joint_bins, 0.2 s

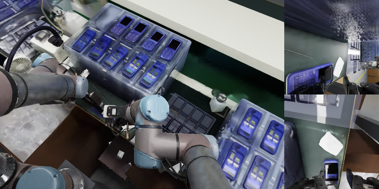R joints 122 -75 120 -150 -64 -58, 331 242 92, -4 50 -87, -100 -7 0, 47. L joints 116 -75 132 -120 -140 215, 333 340 53, 6 -82 -58, 4 -57 82, 41. Camera 149 2 834, 38 27 -88, 56 -83 0

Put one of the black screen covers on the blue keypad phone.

128 128 128 128 128 128 20 133 125 122 143 130 134 166
